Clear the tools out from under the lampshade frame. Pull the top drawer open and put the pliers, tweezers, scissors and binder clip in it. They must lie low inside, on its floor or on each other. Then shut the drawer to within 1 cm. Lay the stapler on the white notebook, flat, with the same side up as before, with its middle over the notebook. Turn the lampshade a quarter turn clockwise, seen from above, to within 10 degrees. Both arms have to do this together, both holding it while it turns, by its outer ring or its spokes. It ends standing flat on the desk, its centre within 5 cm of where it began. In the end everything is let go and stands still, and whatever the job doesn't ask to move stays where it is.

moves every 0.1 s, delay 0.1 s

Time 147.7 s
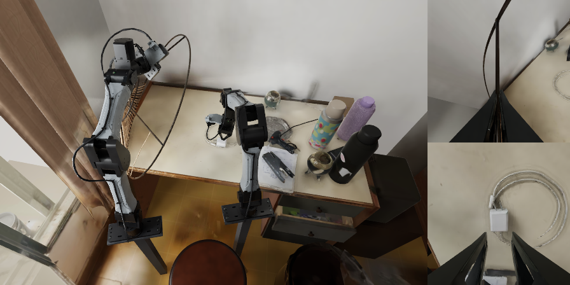C551 R513722442477597502520503598040 L450631465543522588563563454006

R493497501
R493497500
R493497500
R493497500
R493497500
R493497500
R493497500
R493497500
R495497500
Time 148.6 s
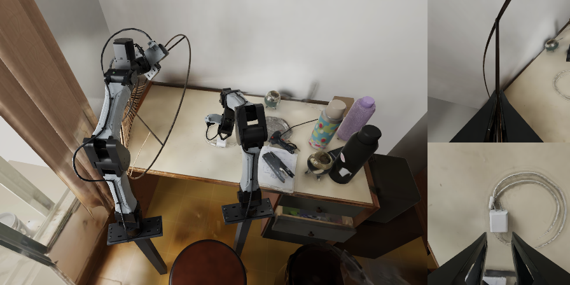C551 R512722442477597502519502598040 L450631465543522588563563454006

R497497501
R498497501
R498497501
R498497501
R498497501
R498497500
R498498500
R498498500
R498498500
R498498500
R498498500
R498498500
R498498500
R498510500500500501524
R498519500500501501524
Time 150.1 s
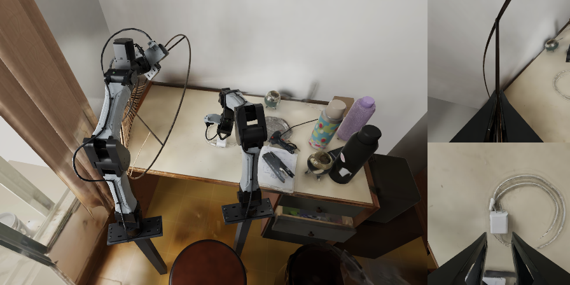C551 R511722443477597503518501598046 L450631465543522588563563454006

R500527495498501501511
R502532487494501500500
R502531486493501499500
R502528487494502499500
R502523488494502499500
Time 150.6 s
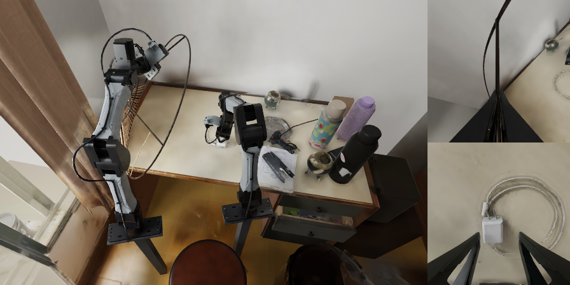C551 R511728445475597507518497598063 L450631465543522588563563454006

R503521488494502499500
R503522488494502499500
R503523488494502499500
R503523487494502499500
R503521487494502499500
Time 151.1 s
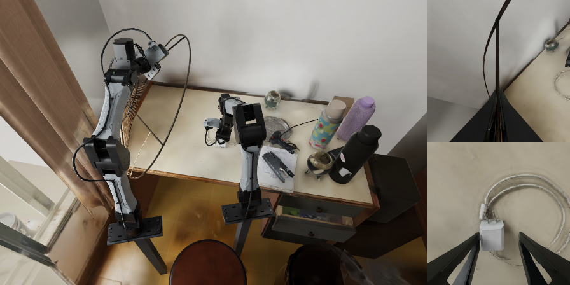C551 R510731445475597508518497598063 L450631465543522588563563454006

R503518487494502499500
R503516488494502499500
R503514488494502499500
R503514488494502499500
R503514488495502499500
R503514488495502499500
R503513488494502499500
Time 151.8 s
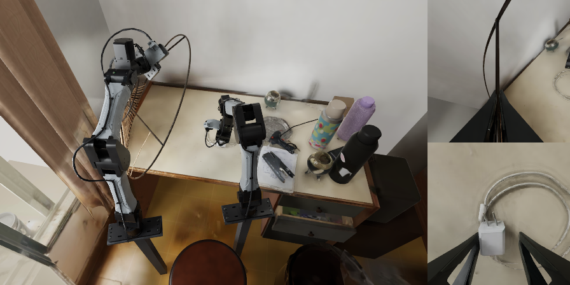C551 R510733445475597507518497598063 L450631465543522588563563454006

R503512488494502499500
R503512489495502499500
R503512489495502499500
R503512489494502499500
R503512489495502499500
R503512489495502499500
R503512489495502499500
R503512489495502499500
R503512489495502499500
R502510491495502499500
R502507494497502500500
